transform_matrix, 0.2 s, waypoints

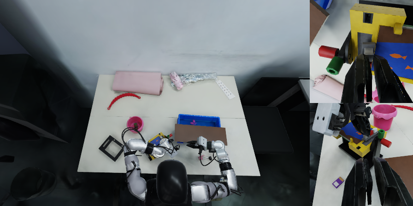R 248 -130 190, 13 93 -34, 99 -14 -2, 10. L 271 9 131, 34 -2 -94, -60 76 -23, 9. Camera 15 51 1146, 47 3 -88, 4 -100 -1
right matrix: 0.067 0.990 0.127 0.248 0.338 -0.142 0.930 -0.130 0.939 -0.019 -0.344 0.190; gripper: 0.010
left matrix: -0.721 -0.603 0.341 0.271 -0.646 0.763 -0.018 0.009 -0.249 -0.234 -0.940 0.131; gripper: 0.009

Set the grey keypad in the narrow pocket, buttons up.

right matrix: 0.051 0.988 0.145 0.252 0.335 -0.153 0.930 -0.134 0.941 0.001 -0.339 0.198; gripper: 0.011
left matrix: -0.730 -0.583 0.356 0.269 -0.636 0.771 -0.042 0.001 -0.250 -0.257 -0.934 0.136; gripper: 0.002
